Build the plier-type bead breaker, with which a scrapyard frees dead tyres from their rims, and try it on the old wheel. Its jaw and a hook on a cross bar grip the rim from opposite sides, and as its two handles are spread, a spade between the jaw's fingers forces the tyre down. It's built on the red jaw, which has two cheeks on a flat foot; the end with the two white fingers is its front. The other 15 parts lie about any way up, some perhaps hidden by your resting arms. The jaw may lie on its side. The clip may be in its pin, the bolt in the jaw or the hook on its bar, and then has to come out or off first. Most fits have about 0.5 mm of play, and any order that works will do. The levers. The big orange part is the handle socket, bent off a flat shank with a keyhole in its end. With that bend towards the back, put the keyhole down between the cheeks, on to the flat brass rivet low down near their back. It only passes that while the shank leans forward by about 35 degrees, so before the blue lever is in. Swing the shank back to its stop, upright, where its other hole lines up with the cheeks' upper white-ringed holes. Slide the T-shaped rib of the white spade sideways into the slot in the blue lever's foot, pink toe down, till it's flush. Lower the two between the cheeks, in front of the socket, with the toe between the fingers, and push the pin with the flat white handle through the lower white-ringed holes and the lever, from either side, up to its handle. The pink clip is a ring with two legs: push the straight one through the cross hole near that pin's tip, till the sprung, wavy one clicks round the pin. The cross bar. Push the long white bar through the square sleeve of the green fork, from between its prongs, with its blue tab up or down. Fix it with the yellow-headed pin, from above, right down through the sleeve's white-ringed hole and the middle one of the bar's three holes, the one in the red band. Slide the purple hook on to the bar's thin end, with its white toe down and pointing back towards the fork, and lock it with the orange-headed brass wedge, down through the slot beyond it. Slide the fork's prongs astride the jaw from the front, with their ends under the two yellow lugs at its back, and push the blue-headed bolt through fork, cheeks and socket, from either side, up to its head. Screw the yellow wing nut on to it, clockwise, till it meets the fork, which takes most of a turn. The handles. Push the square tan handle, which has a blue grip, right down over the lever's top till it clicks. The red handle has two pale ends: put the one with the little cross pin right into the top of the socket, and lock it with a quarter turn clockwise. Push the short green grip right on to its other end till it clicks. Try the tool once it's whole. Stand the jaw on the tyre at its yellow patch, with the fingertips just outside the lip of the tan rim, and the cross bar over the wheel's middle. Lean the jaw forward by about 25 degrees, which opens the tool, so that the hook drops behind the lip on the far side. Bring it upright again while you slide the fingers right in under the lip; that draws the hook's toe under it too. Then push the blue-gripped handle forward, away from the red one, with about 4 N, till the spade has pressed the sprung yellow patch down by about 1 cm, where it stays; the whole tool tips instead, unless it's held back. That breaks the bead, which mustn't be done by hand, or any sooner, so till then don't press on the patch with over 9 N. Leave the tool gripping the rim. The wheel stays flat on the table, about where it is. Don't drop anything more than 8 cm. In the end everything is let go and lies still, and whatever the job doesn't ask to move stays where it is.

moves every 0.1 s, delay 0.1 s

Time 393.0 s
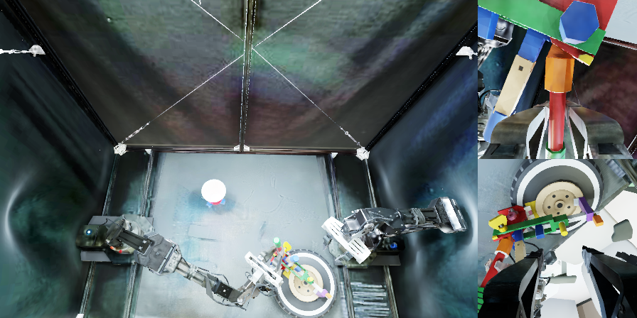C563 R581743279484594471563487423042 L541755289568513572572467439013

L512496483509500512490
L512496483509500512490
L512496482508501512490
L512497482508501511490
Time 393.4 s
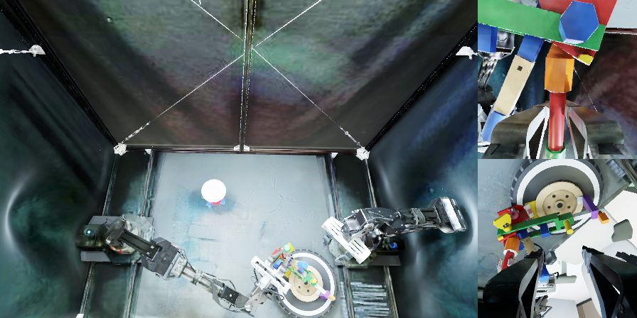C563 R581743279484594471563487423042 L546753284565514574576484436013

L511497483507501510490
L510498483507501510490
L509499483507501510490
L509500484506501510490
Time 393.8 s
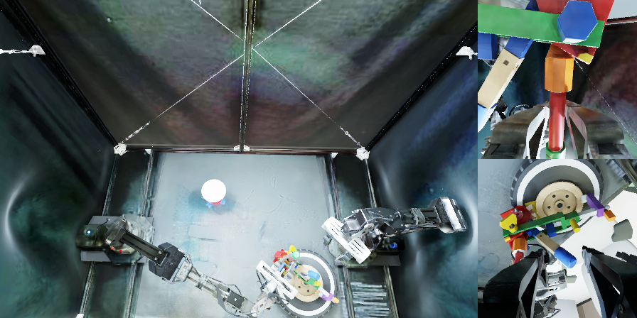C563 R581743279484594471563487423042 L552751280564514576577499436013

L506501488504501507490
L502502491502502504490
L500502492501502503490
L500503493501502503490
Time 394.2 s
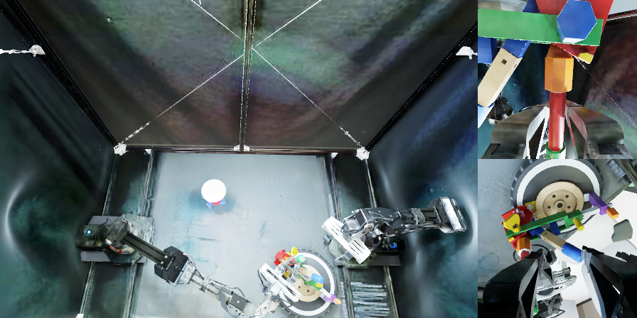C563 R581743279484594471563487423042 L553751279563515576577501436013

L499502494501502503490
L500501493501502503490
L499501494
L499503495
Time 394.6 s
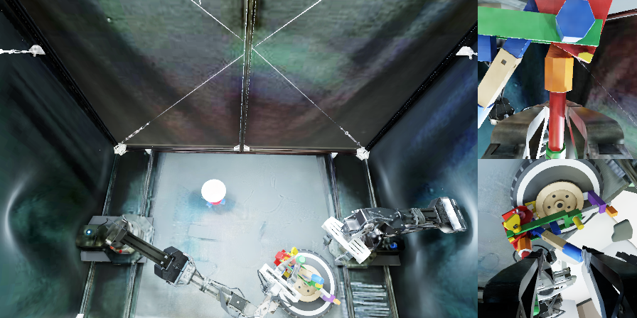C563 R581743279484594471563487423042 L553751278563515576576503436013

L500500497
hold
hold
L499501498
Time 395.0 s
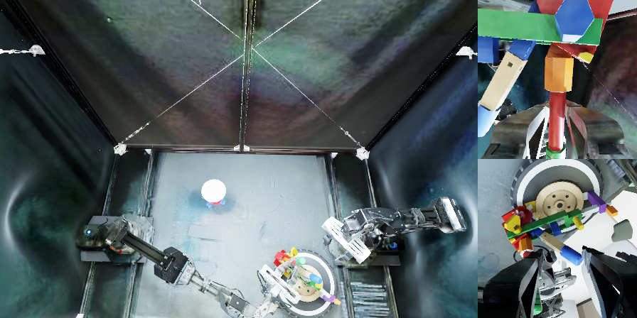C563 R581743279484594471563487423042 L553752277564515576576504435013

hold
hold
hold
hold
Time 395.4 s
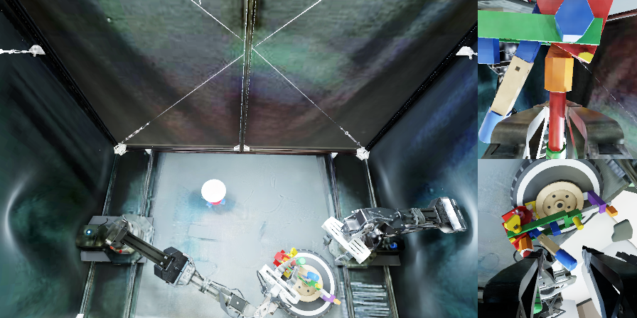C563 R581743279484594471563487423042 L553752277564516576576505435013

hold
hold
L498498502498500497490
L496499504496501496490
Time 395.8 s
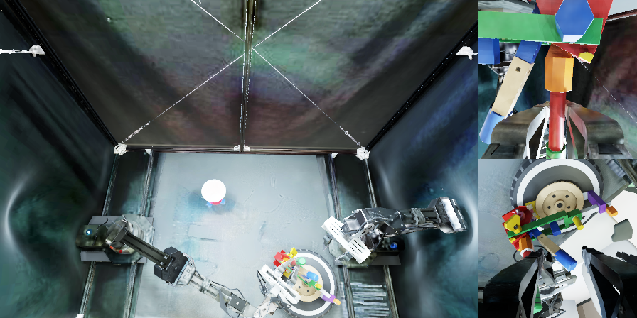C563 R581743279484594471563487423042 L552752277564516575576503435013

L497498505496501497490
L497497505496501497490
L496498507495500496490
L496497508495500496490
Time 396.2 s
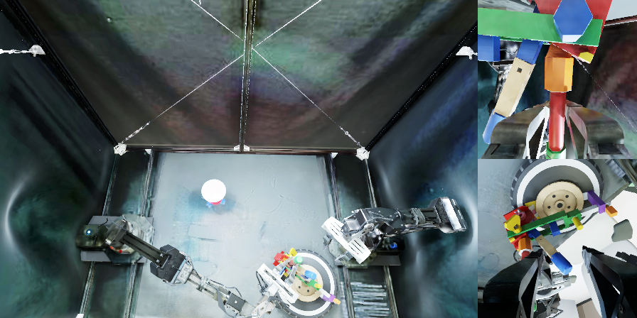C563 R581743279484594471563487423042 L551753278565517574575497434013

L496497509495499495490
L496498510495499494490
L496497510496499495490
L496496511496499495490
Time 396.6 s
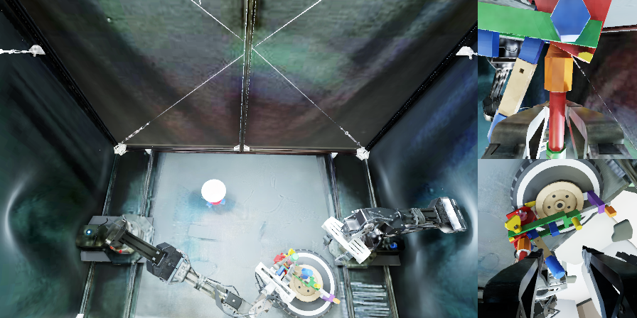C563 R581743279484594471563487423042 L549754279567518572574489434013

L496497512496499494490
L497498511496499494490
L497497512496499494490
L496497513496499493490
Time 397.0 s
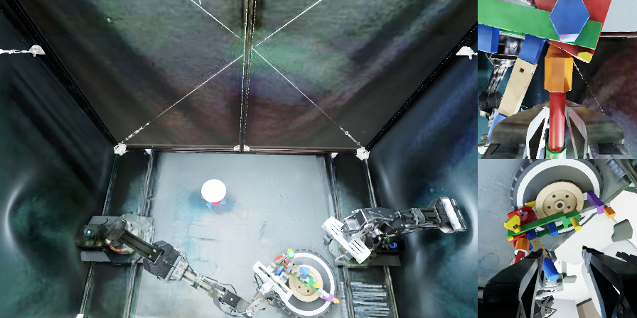C563 R581743279484594471563487423042 L547755281568517571573481435013

L497497512496499494490
L497497512496499494490
L496498512496499494490
L497497512497498495490
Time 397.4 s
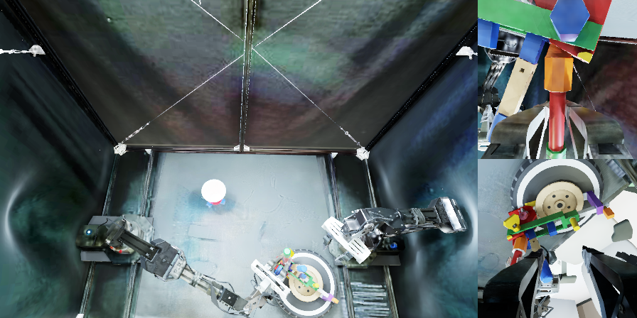C563 R581743279484594471563487423042 L545756282569517570572474436013

L497498512496498494490
L497499513495499493490
L497498513496499494490
L499497511498499497490
